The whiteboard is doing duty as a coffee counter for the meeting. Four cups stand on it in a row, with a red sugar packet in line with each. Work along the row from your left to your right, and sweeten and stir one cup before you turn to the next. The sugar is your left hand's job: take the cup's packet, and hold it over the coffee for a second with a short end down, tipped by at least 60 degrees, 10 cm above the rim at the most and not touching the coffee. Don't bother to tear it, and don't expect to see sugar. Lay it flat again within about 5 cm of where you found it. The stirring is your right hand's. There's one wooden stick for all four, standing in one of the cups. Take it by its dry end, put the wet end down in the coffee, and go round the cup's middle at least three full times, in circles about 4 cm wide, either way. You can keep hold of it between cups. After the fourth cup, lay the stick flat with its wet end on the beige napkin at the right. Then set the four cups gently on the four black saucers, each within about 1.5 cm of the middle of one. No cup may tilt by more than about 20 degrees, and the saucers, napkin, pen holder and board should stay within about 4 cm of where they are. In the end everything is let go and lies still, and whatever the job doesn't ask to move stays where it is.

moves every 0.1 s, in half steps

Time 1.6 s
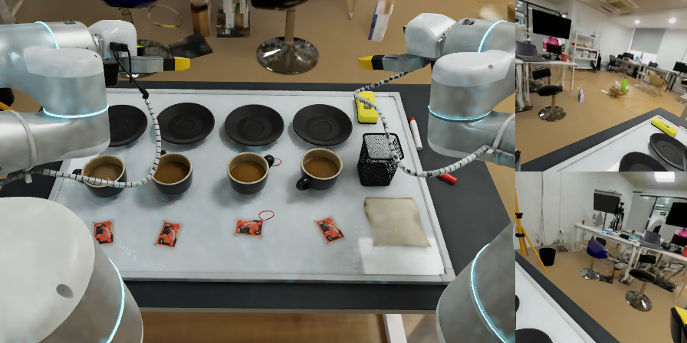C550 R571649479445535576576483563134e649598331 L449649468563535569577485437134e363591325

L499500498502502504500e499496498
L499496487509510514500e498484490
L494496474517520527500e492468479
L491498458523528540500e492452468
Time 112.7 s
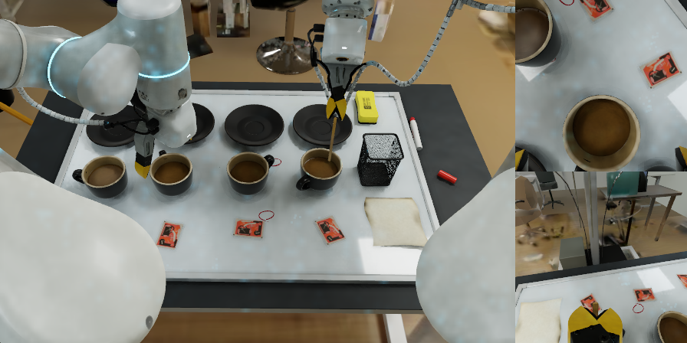C550 R538650408491565425402506517004e606547364 L448685416500600500435500424120e382547338

R514528482500502482497e501504502
R516534473501502478497e501506502
R521542470502502472497e502506504
R523548465503504468497e502508504
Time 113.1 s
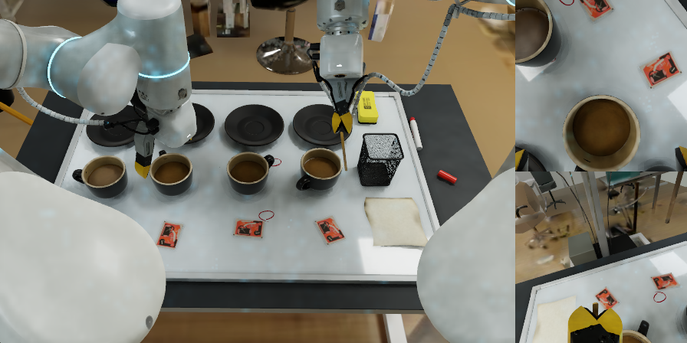C550 R542658404501568427405525521004e606548364 L448685416500600500435500424120e382547338

R526550461506504466497e504508503
R531552459507502463497e504510503
R532552456510504460497e504510505
R531552459514504460497e504510505
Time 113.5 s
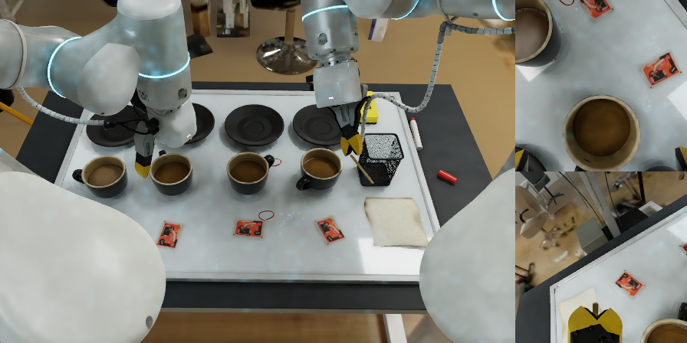C550 R550668399518571432418549530004e607550365 L448685416500600500435500424120e382547338

R532552456515502462497e504510505
R531550457520502462497e504512505
R530548460524504462497e504512505
R526544461526502466497e503512505
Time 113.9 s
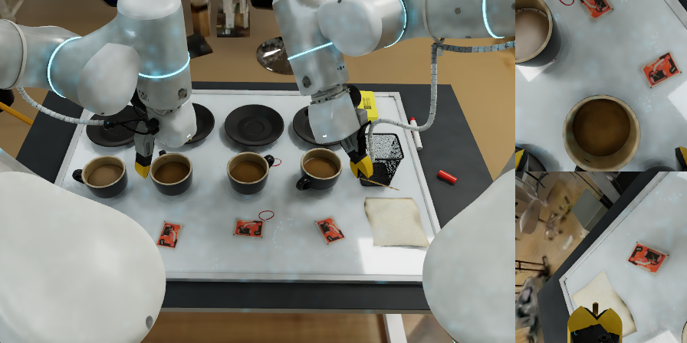C550 R558677393536575444438564545004e608552365 L448685416500600500435500424120e382547338

R525540464529502467497e503512505
R520538466532502469497e503512505
R511536468533502476497e503512505
R507534468534502479497e504512505
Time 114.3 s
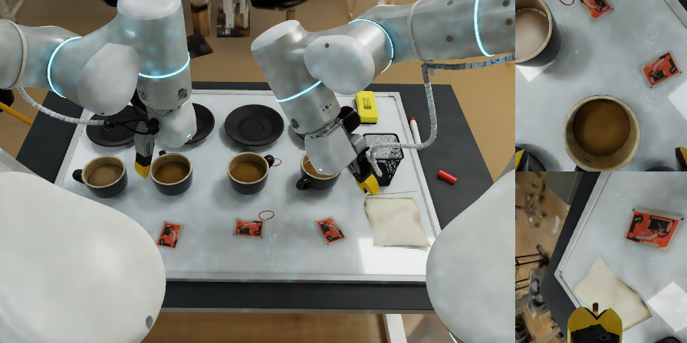C550 R562685390551578463455561565004e608554366 L448685416500600500435500424120e382547338

R504530471536502483497e504512505
R498528472536500487497e504512503
R493526475536500492497e504512503
R488524475536502496497e502510504
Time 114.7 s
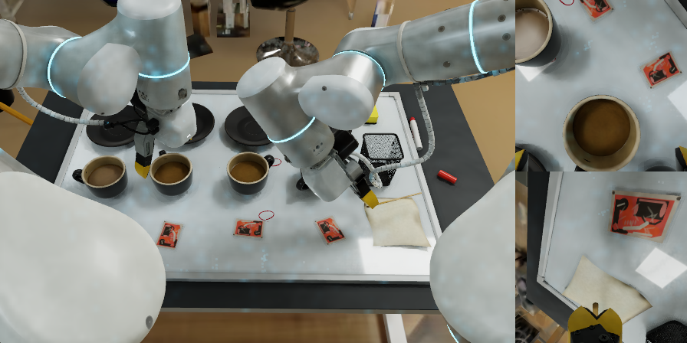C550 R562690387557581484464542583004e609556367 L448685416500600500435500424120e382547338

R486522476533502500497e502510504
R484520476531500501497e502510504
R481518478529500504497e502510504
R478516477525500506497e502510504
